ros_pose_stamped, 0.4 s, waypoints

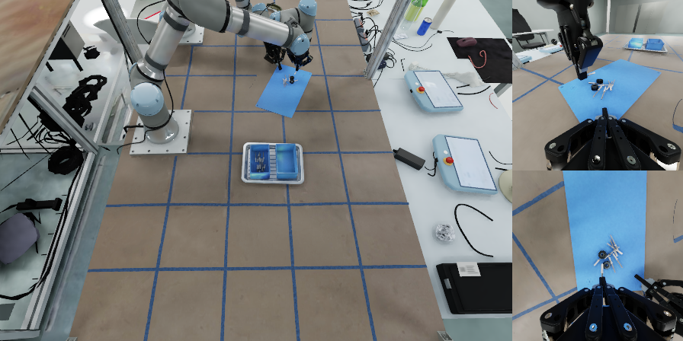R 638 -12 57, -1 0 -100, -89 45 1, 2. L 554 42 16, 35 -75 -56, -90 -43 0, 0. Camera 419 -1112 993, 0 48 -88, 100 -1 0
right_pose: {position: {x: 0.6377, y: -0.0117, z: 0.0570}, orientation: {x: 0.523, y: -0.852, z: -0.001, w: 0.003}}
right_gripper: {position: 0.0023}
left_pose: {position: {x: 0.5542, y: 0.0417, z: 0.0162}, orientation: {x: 0.745, y: -0.472, z: 0.398, w: 0.252}}
left_gripper: {position: 0.0000}

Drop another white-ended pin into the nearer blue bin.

right_pose: {position: {x: 0.6406, y: -0.0193, z: 0.0619}, orientation: {x: 0.525, y: -0.851, z: -0.001, w: 0.000}}
right_gripper: {position: 0.0005}
left_pose: {position: {x: 0.5542, y: 0.0417, z: 0.0162}, orientation: {x: 0.747, y: -0.473, z: 0.394, w: 0.253}}
